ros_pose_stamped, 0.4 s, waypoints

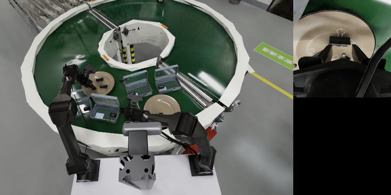R 291 38 51, 48 -5 -87, 26 96 9, 38. L 519 349 62, 33 -3 -94, 60 78 18, 38. Camera -128 -18 877, 54 -2 -84, -6 -100 -2
right_pose: {position: {x: 0.2915, y: 0.0378, z: 0.0509}, orientation: {x: 0.140, y: 0.958, z: 0.013, w: 0.250}}
right_gripper: {position: 0.0376}
left_pose: {position: {x: 0.5190, y: 0.3490, z: 0.0620}, orientation: {x: 0.331, y: 0.929, z: 0.039, w: 0.162}}
left_gripper: {position: 0.0379}

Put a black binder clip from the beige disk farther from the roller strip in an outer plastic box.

right_pose: {position: {x: 0.2987, y: 0.0352, z: 0.0412}, orientation: {x: 0.146, y: 0.957, z: 0.008, w: 0.249}}
right_gripper: {position: 0.0380}
left_pose: {position: {x: 0.5196, y: 0.3497, z: 0.0535}, orientation: {x: 0.332, y: 0.929, z: 0.042, w: 0.156}}
left_gripper: {position: 0.0382}
